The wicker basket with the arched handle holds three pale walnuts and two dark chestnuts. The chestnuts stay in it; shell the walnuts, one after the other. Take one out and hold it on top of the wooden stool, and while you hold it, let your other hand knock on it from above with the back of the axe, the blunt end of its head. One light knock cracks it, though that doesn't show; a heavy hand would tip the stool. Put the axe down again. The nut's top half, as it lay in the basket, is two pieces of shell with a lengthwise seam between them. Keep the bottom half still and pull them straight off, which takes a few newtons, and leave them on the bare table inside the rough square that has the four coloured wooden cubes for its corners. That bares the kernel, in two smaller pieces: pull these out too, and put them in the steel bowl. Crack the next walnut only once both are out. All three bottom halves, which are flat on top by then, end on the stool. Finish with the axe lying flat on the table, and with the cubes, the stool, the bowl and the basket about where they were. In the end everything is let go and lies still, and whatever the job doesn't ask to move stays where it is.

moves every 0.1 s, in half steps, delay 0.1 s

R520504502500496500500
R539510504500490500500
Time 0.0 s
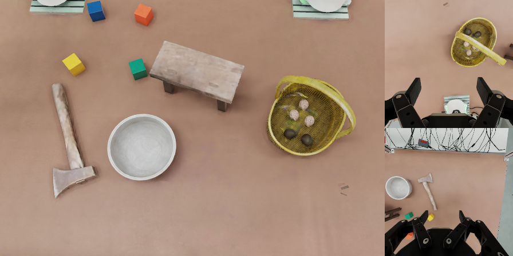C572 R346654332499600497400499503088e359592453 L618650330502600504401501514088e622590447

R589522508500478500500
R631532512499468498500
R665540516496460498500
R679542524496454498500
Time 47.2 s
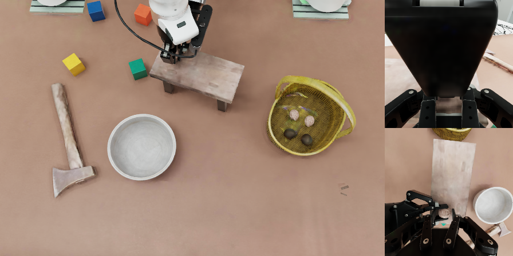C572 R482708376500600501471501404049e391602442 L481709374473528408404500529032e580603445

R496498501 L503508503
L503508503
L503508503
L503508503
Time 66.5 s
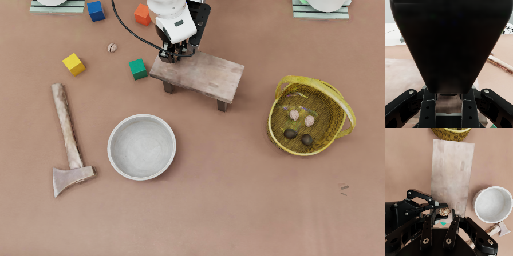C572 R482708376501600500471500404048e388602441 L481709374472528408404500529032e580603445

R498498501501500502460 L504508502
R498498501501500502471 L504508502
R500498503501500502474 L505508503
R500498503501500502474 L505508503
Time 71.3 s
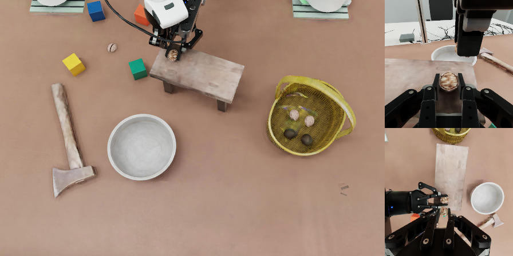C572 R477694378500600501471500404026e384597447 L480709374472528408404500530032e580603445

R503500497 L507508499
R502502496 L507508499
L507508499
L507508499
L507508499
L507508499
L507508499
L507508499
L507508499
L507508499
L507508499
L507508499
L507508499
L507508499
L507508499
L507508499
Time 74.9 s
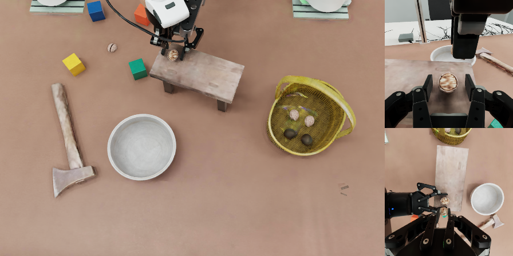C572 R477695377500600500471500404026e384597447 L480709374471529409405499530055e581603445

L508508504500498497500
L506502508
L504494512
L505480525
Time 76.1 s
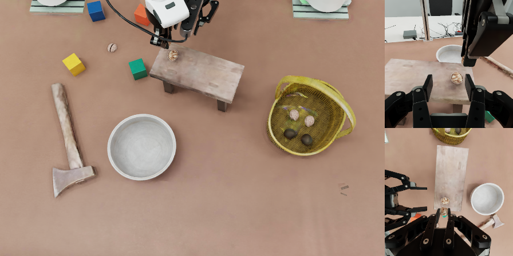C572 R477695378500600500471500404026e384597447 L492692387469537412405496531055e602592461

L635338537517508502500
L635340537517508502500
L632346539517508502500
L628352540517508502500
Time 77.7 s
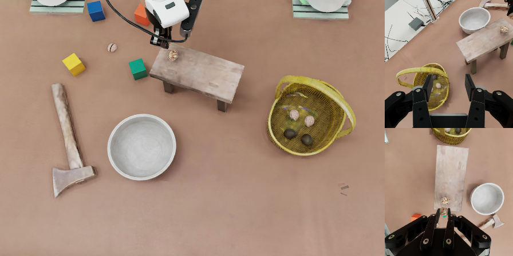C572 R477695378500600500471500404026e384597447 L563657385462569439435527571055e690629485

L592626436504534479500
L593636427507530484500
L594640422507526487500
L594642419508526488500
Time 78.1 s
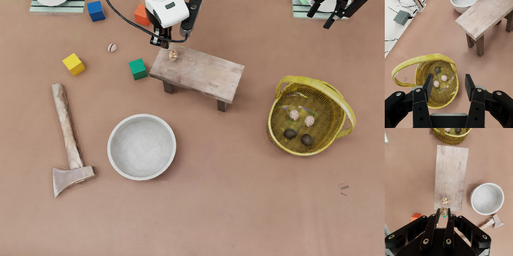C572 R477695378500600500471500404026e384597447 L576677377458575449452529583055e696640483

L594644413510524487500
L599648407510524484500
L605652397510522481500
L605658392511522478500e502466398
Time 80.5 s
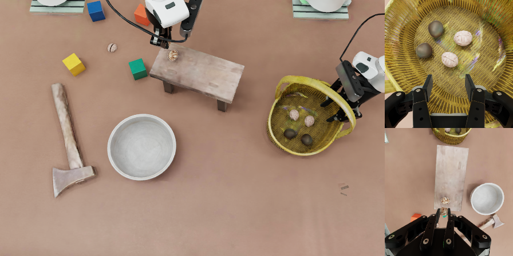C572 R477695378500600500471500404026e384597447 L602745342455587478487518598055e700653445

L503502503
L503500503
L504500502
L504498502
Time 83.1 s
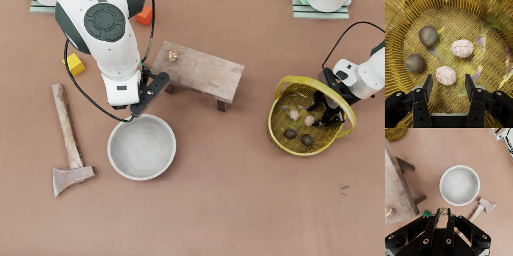C572 R453709337496600502435499424026e385610427 L594753341459589480489517598055e696653434

R478640402495532491490 L486514486498498507500
R485644415497526493490 L486512486498500507500
R494648435498518494490 L487512487498500507500
R499648452497512497490 L487512487498500507500
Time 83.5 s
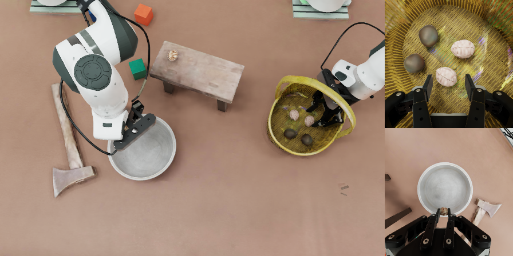C572 R447729324498600501424500435026e386619417 L594754341459589479488517598055e696654433

R506638467497508497490 L487512487498500507500
R511628476497504497490 L486510489499500506500
R513600481495504497490 L487508490499500506500
R512578483495502497490 L489504493
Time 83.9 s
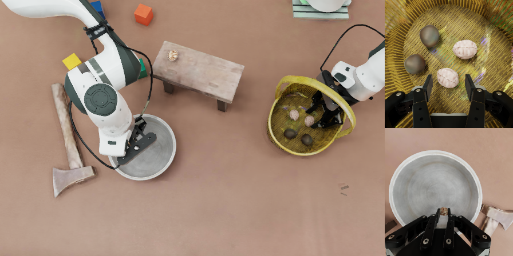C572 R446749321499600502422500437026e388630410 L593755340459589479488518598055e696655432

R507552484 L495502497
R506532485
R506516485 L504498502
R504510486 L507496502
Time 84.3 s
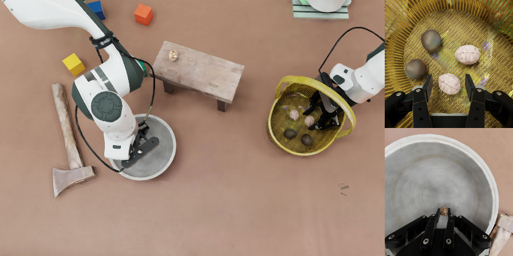C572 R447757321499600502422500437026e390634408 L591756339456587479487517598055e696658431

R504508486 L508496504
R504508489 L508496504
R504508489 L508496504
R504508489 L508496504
R502510490 L508496504
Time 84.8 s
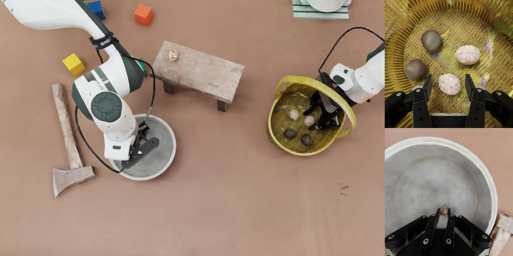C572 R447757320499600501422500437026e390635408 L591756339456587479487517598055e696659431

R502508493 L508496504
R502506496 L507498505
L505498506
L502500506
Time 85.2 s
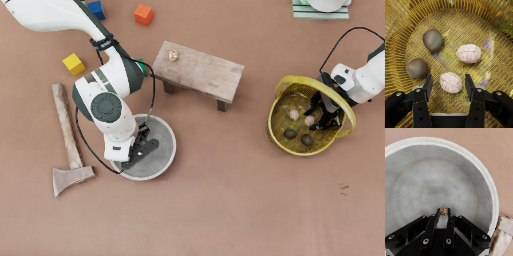C572 R447759319500600500422500438026e390636408 L592755338456587478487518598055e696658432

L501500507
L501500507
L502500506
L503500503
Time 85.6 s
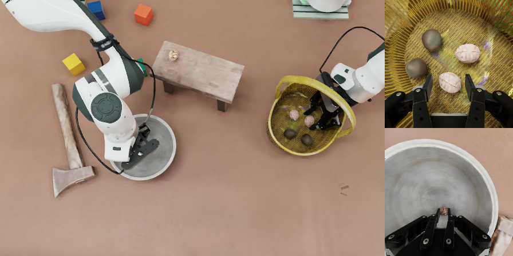C572 R448758319500600500422500438026e390636408 L592755339457587478488518598055e696658432

hold
hold
hold
hold
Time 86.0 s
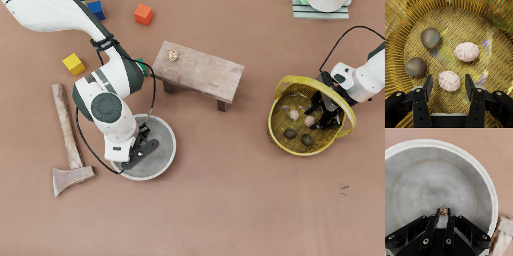C572 R448758319500600500422500438026e390636408 L592755339457588478488518598055e696657432

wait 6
R497500503501500502520 L496502501501498502495
R497500503501500502520 L494506499501500502495
R500500503501500502520 L494506499501500502491
R500500503501500502511 L494506499
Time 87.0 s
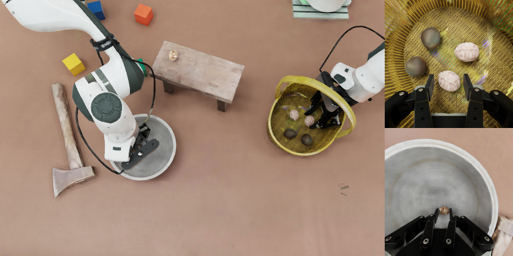C572 R447758319500600500422500438041e390636408 L592755339457588478488518598050e696657432

L494506499
L494506499
L494506499
L494506499
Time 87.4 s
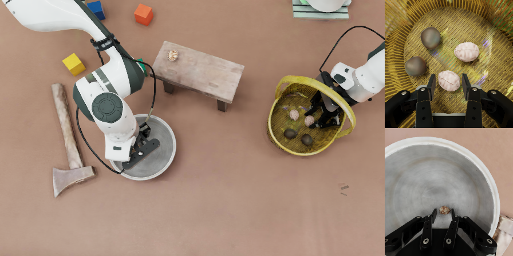C572 R447759319500600500422500438046e390636408 L592755339458588479488518598046e696657432

L494506499
L493504498
L493502498
L492502496
R500488500 L495500497500500503460
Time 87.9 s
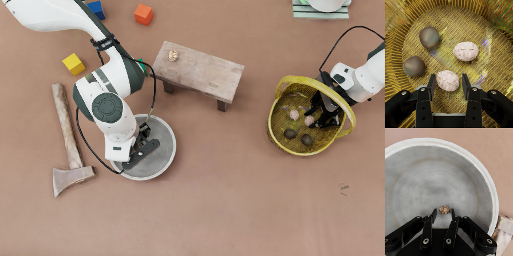C572 R447758319500600500422500438046e390636408 L592756340458588479488517598046e696657432

R500478500 L496500495500500503460
R500448500 L498500494500500503460
R498422501 L498500494498500501465
R493390508502504499500 L498500494498500501465
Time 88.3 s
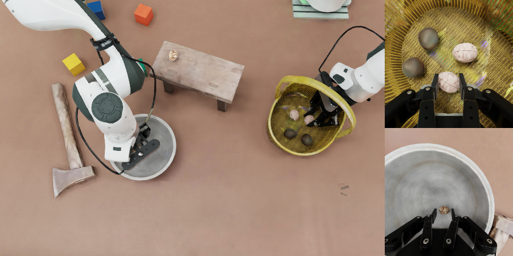C572 R448756318499600500422499438046e390635408 L592756340457588479488517598035e696657431

R491370515503510500500 L498500494498500501465
R472376523506518498540 L505492496
R456390531508526494540 L510484500
R420428534509532485540 L522468505
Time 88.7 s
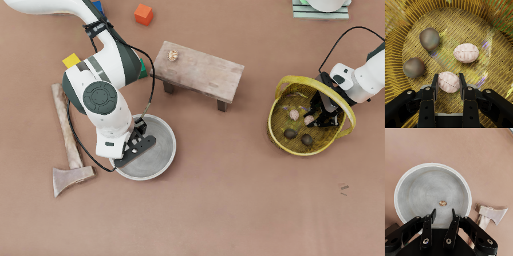C572 R446739317497600499419497442055e388628412 L592756339457588479487517598035e696658432

R382460539508536478526 L533454509
R346494542507534477512 L558436517
R328514542501532479500 L578428529
R324530550498522488500 L587414548499502493490
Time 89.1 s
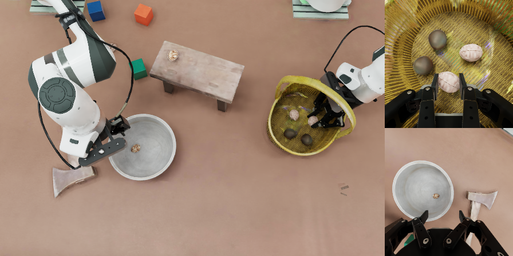C572 R430733318504600503410504457088e380619415 L594751337455586478486517597035e697657435

R331540555497516497500 L586406562500500487490
R355538556497512503500 L562390576500494477490
R375536552495508507500 L536380586499490467490
R409524543494504505500 L500368598499486457490
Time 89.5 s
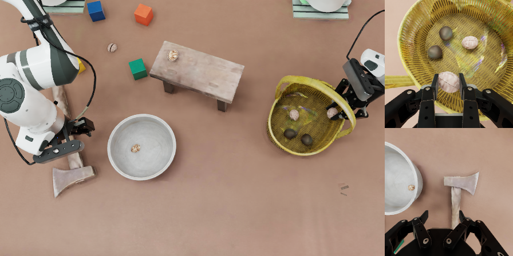C572 R403739321502600503405503468088e372613419 L604735340455585475483520597035e700652449

R431516535495500504500 L476366604501480448490
R460504527 L463368607502476442490
R478496520494496499500 L462376606501472438490
R490492516493494498500 L461388598501472438490
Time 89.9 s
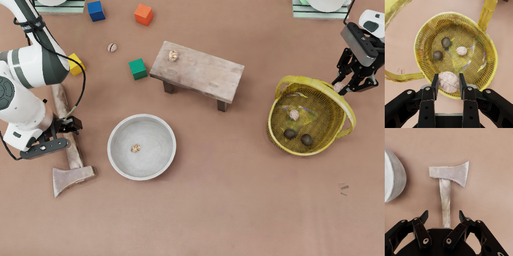C572 R394743324499600502404500471088e370612420 L598708350470590469477525594035e696635459

R491490515495494497500 L459398590499470439490
R493490516496496498500 L440424575501470440490e360340492
R493492516496496498500 L420442560500470443490e333340468
R493494516 L385474542503472441490
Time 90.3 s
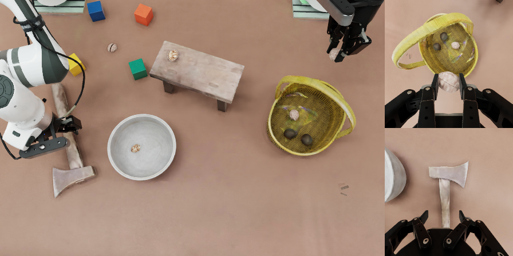C572 R394743324499600501405500470088e370611420 L588688364496594465471532590035e683617461

R493498516 L358496528505474439490
R494500512 L336512517507474435490
R499502506 L325518510504472432490e130376463
R503504500 L326518502500474436490
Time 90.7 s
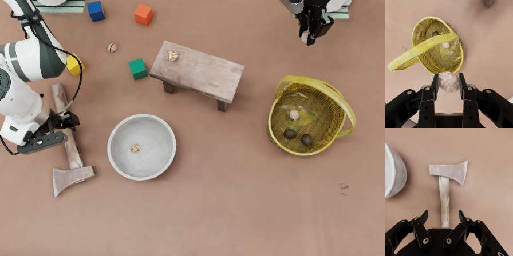C572 R392742327499600500405499469088e369609423 L567683372517594471469533589035e657599453

R507504497 L330518494496476441490
R506504495 L344526485494484464490
R506504495 L359532478493492485490
R503504495 L381538473494504515490
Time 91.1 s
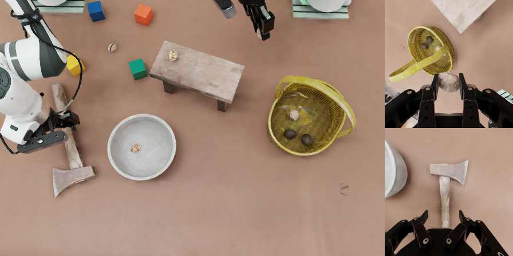C572 R392742327500600500405500469088e369609423 L539683376535590474467537587035e616590453

R501504494 L395542469496514539490
R501504494 L406546473500520557490
R501504494 L416550478502522563490
R503504495 L425560486504524566490
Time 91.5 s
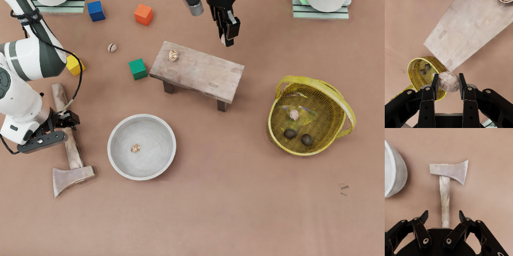C572 R392742327500600500405500469088e369609423 L516685371512594468466534588035e606591455

R503504495 L427566495504524566490
R503502495 L440576499503522557490
R502502493 L453584499501518546490
R502502493 L477596500499512527490
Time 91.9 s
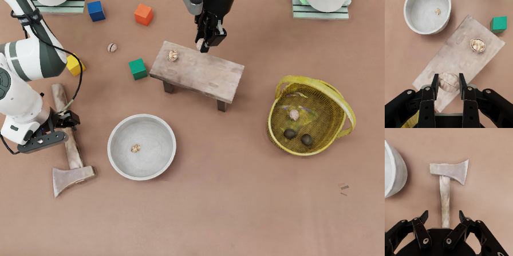C572 R392742327500600500405500469088e369609423 L500688370472591470467520592035e609590454

R502500496 L492606493497506513490
L504608489
L508606488494500492490
L514594486494498489490
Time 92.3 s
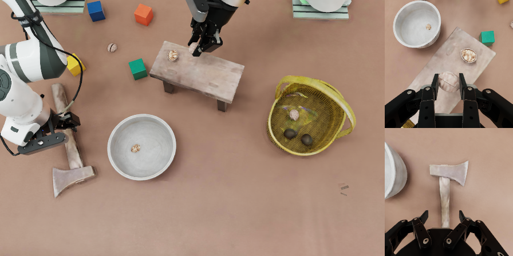C572 R393742326500600500405500469088e369609422 L495695371457586473469514594035e605591454

L520584484496498488490
L525572480496498488490
L529562479496498488490
L529554479497498490490e471510493
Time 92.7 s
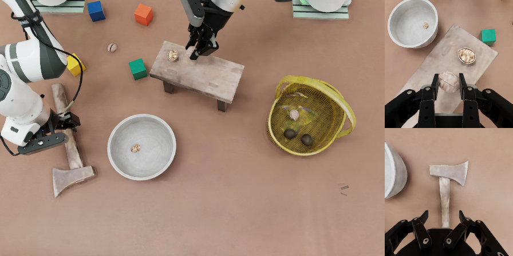C572 R393742326500600500405500469088e369609422 L494700372458586473470515594035e600592456

L528550480497498490490
L528550480497498490490
L529550482497498490490
L524546485497498490490
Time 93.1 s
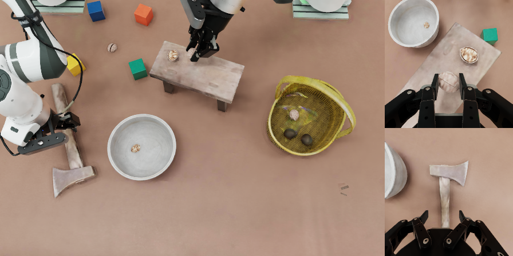C572 R393742326500600500405500469088e369609422 L495702371458587472469515594035e599593455

L517536492497498493490
L507520497
L502506499
hold
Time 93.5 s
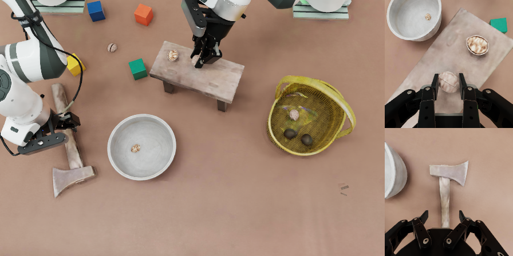C572 R393742326500600500405500469088e369609422 L497708369462588471469518593035e595594455

L500492500
L501492502
L500492503
L498492504
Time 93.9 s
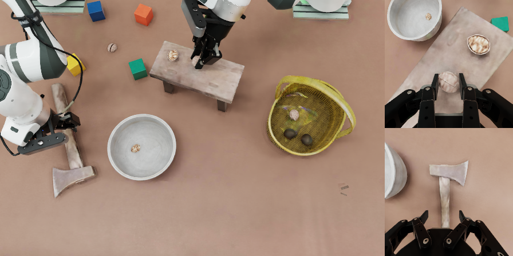C572 R393742326500600500405500469088e369609422 L498708369462588470470519593035e595594455

L499492506
L499492506
L499492506
L501494504
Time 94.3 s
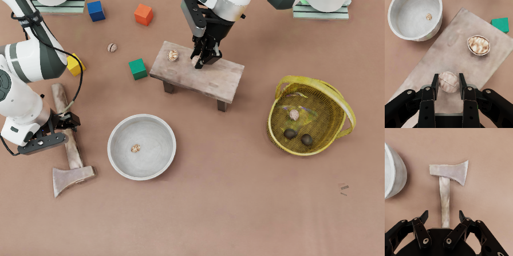C572 R393742326500600500405500469088e369609422 L497708369462588470469519593035e595594455

L501498504
L503502503
L504504505
L504504505
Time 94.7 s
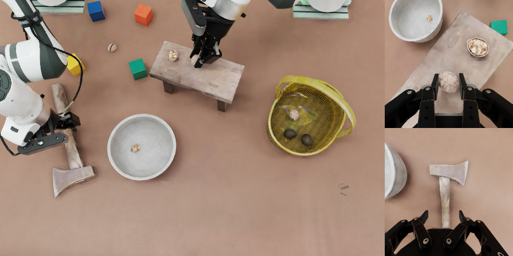C572 R393742326500600500405500469088e369609422 L497707369462587470469518593035e596594455

L504504505
L503504503
L503502503
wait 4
R498512501 L500502500
R497524500
R499548498 L500506500
R499572498 L500508500
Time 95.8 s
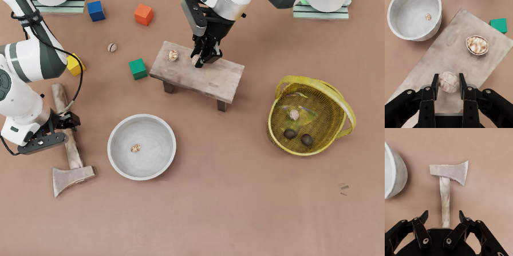C572 R393742326500600500405500469088e369610422 L498707370462588471469518593035e596594455

R499588496 L499506498500500500525
R500594490 L497504500500500500525
R498586488 L496504498500502500525
R497572484 L496504498500502500517
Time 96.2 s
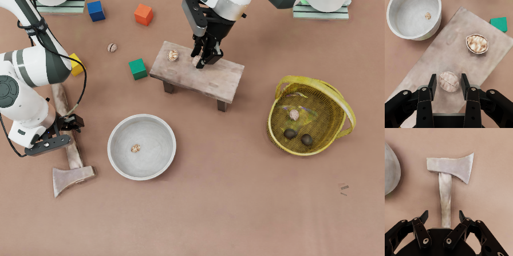C572 R393751328500600502405501469088e370613418 L498708370462588471469518593050e596594455

R496552483 L496496498
R498536481 L497486497
R498524478 L497468497500498500500
R500518477494498499500 L497450497
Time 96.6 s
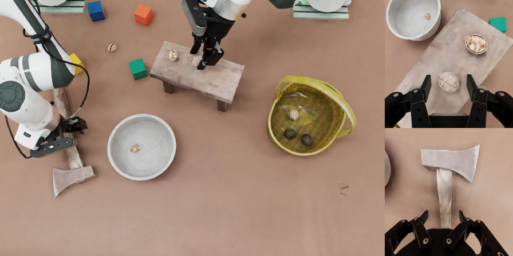C572 R393758329500600503405501469088e370616416 L498707370462588471470518594060e597593455

R500516477496498501500 L498444494497482503500
R498516478 L498444494497470505500
R498516478 L497462497495458507500
R498518481 L498480501497460505500
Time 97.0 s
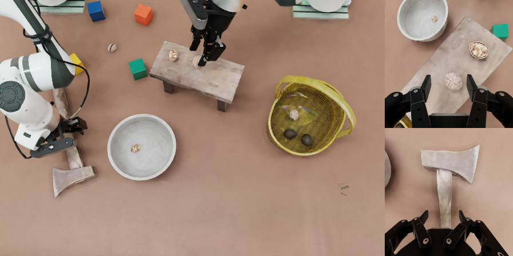C572 R393757328501600502405501469088e370616415 L498700369464587466462520590060e601592455

R498518481 L497492503494456505500
R499514486 L497496500495462504500
R498508491496498501460 L496494495491452505500
R499502496498498501460 L494490489488440504500
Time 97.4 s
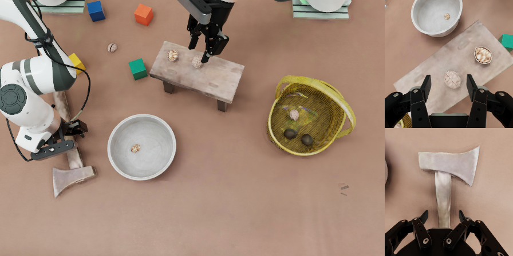C572 R393760326501600501405501469087e371618414 L499700370470586458443520580060e603592455

R497496500498498501460 L493486488485430507500
R497494503498498501460 L489484486482424507500
R497494503500498500460 L483484483479424506500
R495494504500498500460 L484488477477424506500
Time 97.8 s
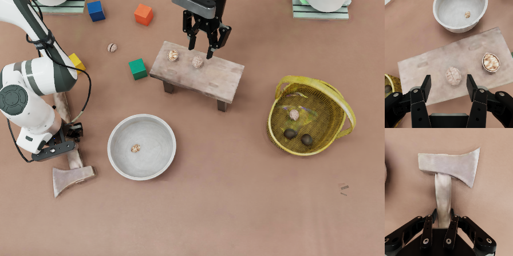C572 R393760326501600500405500469041e371618414 L501699371485584448419520555060e602592456

R497494505500498500462 L480492472469438512500
R497494505500498500462 L476496470461450516500e428522532
R497494505500498500462 L477498472449474526500
R497494505 L480500475441492532500
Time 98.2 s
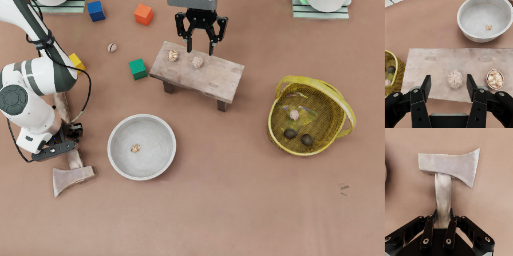C572 R393760326500600500405500469038e371618414 L501698370498577436405518526060e596593460

R497496505 L482504484438506538500
R497496505 L485512497439516539500
R498496504 L484518503445518537500
R498496504 L487518503450518533500
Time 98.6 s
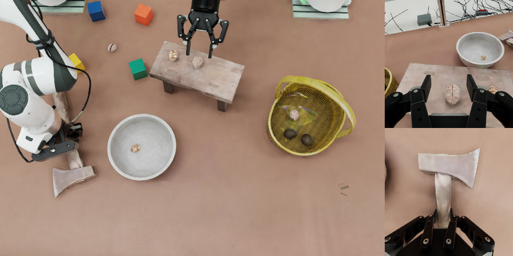C572 R393760326500600500405500468038e371618414 L500698367484551415403507522060e594594461

R498496504 L484520500462512523500
R498496504 L483524498471510515500
R499496506 L481526495482506507500
R499496506 L482528494487504503500
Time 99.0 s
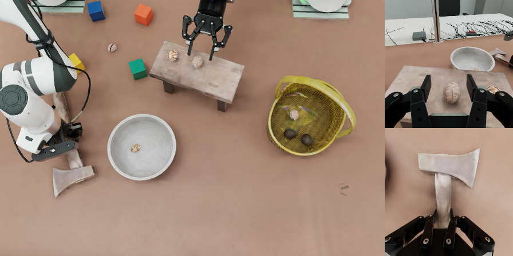C572 R393760326500600500405500468038e371618414 L500701368475534409404500527060e590595465

R500496503 L482530494490504500500e451524516
R501496502 L481528495493504501500e455524511
R503496500 L479526494493504501500
R504496499 L482522491496504501500
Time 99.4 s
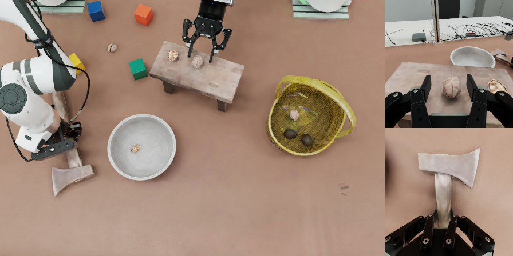C572 R392760327500600500405500468038e371618414 L500705369474531409404500527060e586597467

R505496496 L483514488494504499500
R505496496 L481510490494504499500
R505496496 L481508490496504501500
R505496496 L481508490496504501500
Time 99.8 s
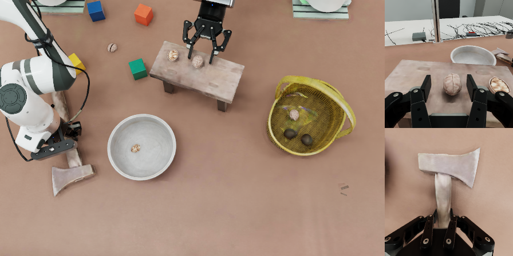C572 R392760327500600500405500468038e370618414 L500706369474531408404500527060e585598467

R505496496 L481508490496504501500
R505496496 L484510493
R502496496 L488510494
R501496494 L490508498
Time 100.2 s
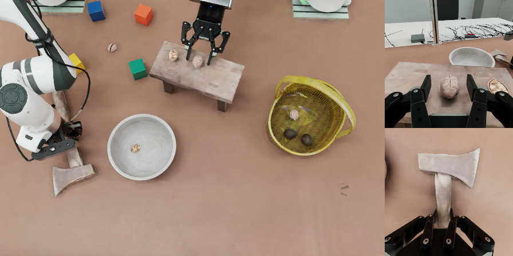C572 R393760327500600500405501468038e370618414 L499706368473529408404500528060e583599468

R499496496 L494504499
R499496496
R500498497
L504496502
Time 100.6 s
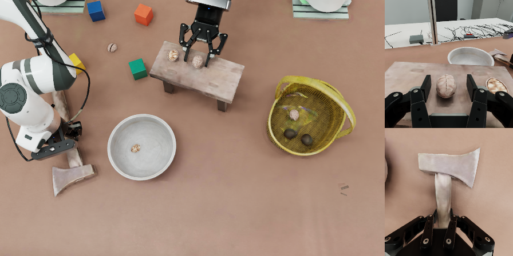C572 R392760326501600500405500468038e370618414 L497707367473528408404501529060e580600469

L506496501
L505496503
L505496503
L505496503
L505496503
L505496503
L505496503
